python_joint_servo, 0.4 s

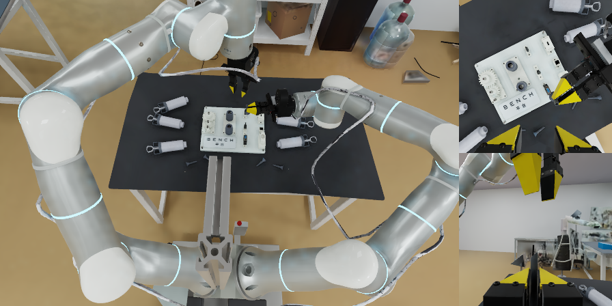R joints -8 -41 22 94 40 33 -109, 558 -56 240, -17 99 3, 99 17 0, 6. L joints -35 -47 4 71 32 1 -11, 555 -8 339, 2 -3 -100, -48 -88 2, 30. Camera -95 20 1034, 49 0 -87, 4 -100 3
right.servo_j([-0.148, -0.721, 0.377, 1.641, 0.699, 0.570, -1.905])
right.gripper.move(0.006)
left.servo_j([-0.606, -0.823, 0.078, 1.238, 0.562, 0.023, -0.199])
left.gripper.move(0.030)

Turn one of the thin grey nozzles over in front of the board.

right.servo_j([-0.186, -0.760, 0.399, 1.600, 0.732, 0.530, -1.940])
right.gripper.move(0.000)
left.servo_j([-0.623, -0.863, 0.074, 1.205, 0.561, -0.002, -0.210])
